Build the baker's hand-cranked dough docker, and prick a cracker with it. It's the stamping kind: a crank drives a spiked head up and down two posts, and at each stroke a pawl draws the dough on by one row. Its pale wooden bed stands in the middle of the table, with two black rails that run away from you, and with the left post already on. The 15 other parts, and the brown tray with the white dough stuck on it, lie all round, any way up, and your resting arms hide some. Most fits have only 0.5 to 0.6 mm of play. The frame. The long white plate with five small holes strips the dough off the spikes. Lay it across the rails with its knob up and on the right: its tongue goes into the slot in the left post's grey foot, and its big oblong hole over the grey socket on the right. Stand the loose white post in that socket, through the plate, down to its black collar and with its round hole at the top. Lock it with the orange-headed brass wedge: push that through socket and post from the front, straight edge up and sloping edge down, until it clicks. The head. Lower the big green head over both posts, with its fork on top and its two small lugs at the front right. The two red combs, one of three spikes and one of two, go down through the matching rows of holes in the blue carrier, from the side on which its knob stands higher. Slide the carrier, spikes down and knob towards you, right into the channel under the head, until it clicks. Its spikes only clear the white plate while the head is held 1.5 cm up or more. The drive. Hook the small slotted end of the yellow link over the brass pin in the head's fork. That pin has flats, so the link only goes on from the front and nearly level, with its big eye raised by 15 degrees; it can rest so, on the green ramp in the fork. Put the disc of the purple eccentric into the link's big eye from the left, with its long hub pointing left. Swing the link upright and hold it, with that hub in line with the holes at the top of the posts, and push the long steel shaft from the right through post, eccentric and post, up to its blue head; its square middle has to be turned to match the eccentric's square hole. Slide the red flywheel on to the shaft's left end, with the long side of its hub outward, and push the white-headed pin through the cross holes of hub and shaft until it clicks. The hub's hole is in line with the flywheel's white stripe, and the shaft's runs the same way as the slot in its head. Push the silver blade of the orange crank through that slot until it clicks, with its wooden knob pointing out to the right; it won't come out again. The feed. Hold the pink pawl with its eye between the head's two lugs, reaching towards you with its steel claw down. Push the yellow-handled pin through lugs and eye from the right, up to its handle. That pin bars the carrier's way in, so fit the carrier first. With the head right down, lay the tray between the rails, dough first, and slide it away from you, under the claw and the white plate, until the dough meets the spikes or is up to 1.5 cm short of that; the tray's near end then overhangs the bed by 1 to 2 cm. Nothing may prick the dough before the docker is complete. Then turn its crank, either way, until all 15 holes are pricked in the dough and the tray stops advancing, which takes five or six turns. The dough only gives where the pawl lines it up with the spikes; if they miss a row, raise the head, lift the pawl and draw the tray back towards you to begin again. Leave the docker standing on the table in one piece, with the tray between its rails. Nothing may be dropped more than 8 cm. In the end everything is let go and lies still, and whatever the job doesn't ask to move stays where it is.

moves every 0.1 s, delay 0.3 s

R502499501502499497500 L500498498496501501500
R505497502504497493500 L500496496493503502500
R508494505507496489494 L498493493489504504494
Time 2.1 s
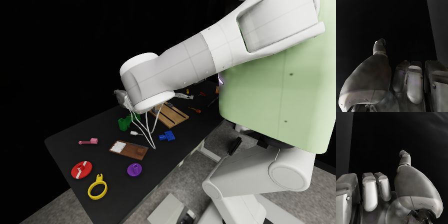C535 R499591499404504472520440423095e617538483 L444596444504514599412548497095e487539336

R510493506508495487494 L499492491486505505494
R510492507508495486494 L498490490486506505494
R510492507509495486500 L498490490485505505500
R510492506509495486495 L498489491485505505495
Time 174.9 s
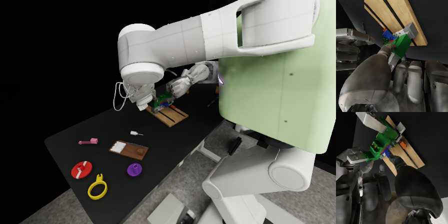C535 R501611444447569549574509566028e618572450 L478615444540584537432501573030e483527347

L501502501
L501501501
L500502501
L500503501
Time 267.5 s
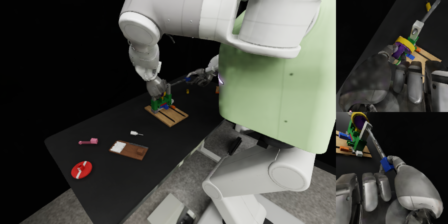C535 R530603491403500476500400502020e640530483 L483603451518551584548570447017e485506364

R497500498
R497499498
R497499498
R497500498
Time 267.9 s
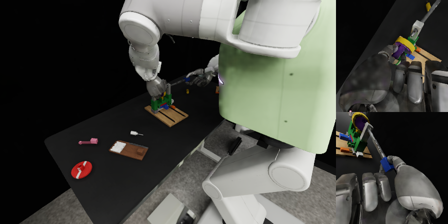C535 R529603490403500476500400502020e640531483 L483603451518551584548570447017e485506364

R497500497
R498500498
R498500498
R498500498
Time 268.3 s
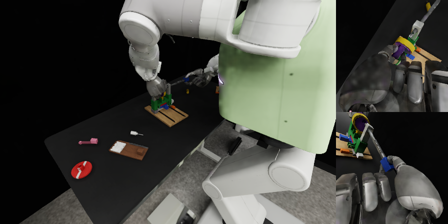C535 R528603489403500476500400502020e639531483 L483603451518551584548570447017e485506364

R497500498
R497500498
R498500498
hold
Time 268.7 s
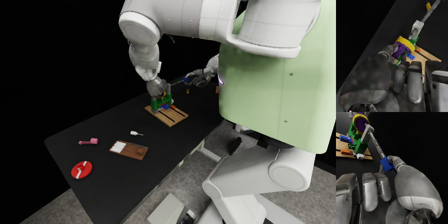C535 R527603488403500476500400502020e638532483 L483603451518551584548570447017e485506364

hold
hold
hold
hold
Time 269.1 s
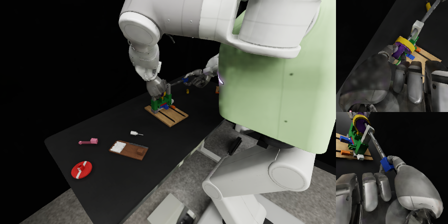C535 R526603488403500476500400502020e638532483 L483603451518551584548570447017e485506364

L500501500499501499490
L499501500
L499501501
hold
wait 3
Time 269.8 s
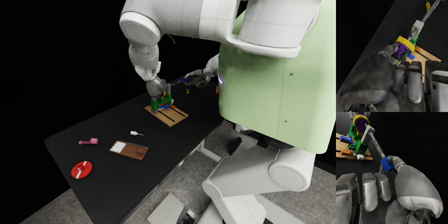C535 R526603487403500476500400502020e638532483 L483603451519551584548570447017e485506365

hold
hold
hold
R499499499
R498499498
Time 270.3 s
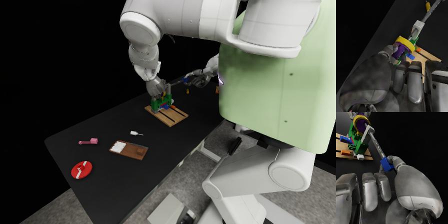C535 R526603487403500476500400502020e638532483 L483603451519551584548569447017e485506365

R497500498500501500490
R497500498
R499500498
R499500499
R498500498
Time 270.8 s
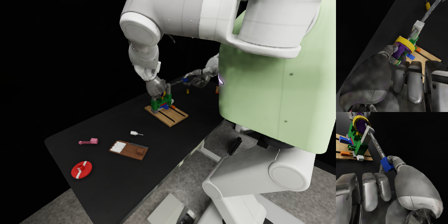C535 R525603487403500476500400502020e638532483 L483603451519551584548569446017e485506365

R497500498
R498500498
R498500498
R497500498
